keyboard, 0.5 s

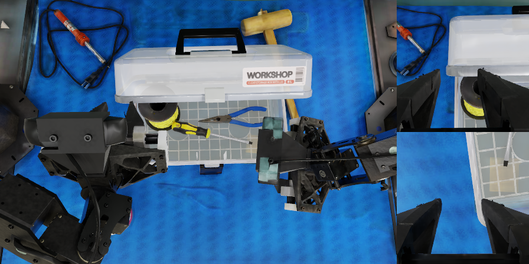R 151 560 49, -31 95 4, 12 0 99, 36. L -116 417 118, -3 50 87, 100 2 3, 29. Camera 678, 0 98 20, 100 0 0

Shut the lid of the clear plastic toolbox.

R> d59 r13 i1 e11 l3 L> d18 r25 w52 k20 q1
